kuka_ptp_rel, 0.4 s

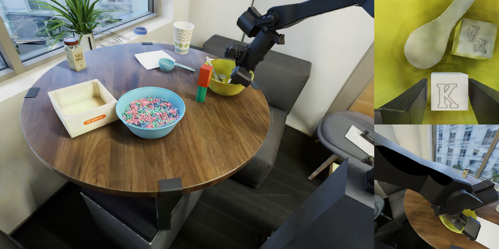R joints -21 124 94 -43 -12 -35, 461 -143 31, 34 8 -94, 26 -97 1, 36. Camera 269 497 405, 35 -65 -67, -83 -55 10

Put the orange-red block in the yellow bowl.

PTP_REL {A1 2.76, A2 -2.85, A3 4.86, A4 -7.75, A5 2.95, A6 4.09}
GRIP(37.1)
